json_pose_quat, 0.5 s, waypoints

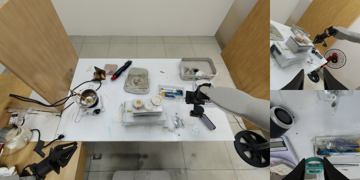R 539 -281 129, 28 -6 -96, 19 98 -1, 28. L 262 315 250, 60 -80 7, -64 -42 64, 29. Base. Head 0 58. Camera 160 59 856, 53 0 -85, -1 -100 0
{"right": {"position": [0.539, -0.281, 0.129], "rotation": [0.143, 0.092, 0.985, -0.017], "gripper": 0.028}, "left": {"position": [0.262, 0.315, 0.250], "rotation": [0.531, 0.678, -0.079, 0.502], "gripper": 0.029}, "base": [0.000, 0.000, 0.000], "head": [0.000, 1.010]}

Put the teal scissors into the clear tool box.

{"right": {"position": [0.649, -0.220, 0.145], "rotation": [0.148, 0.113, 0.982, -0.019], "gripper": 0.018}, "left": {"rotation": [0.531, 0.678, -0.080, 0.502], "gripper": 0.030}}
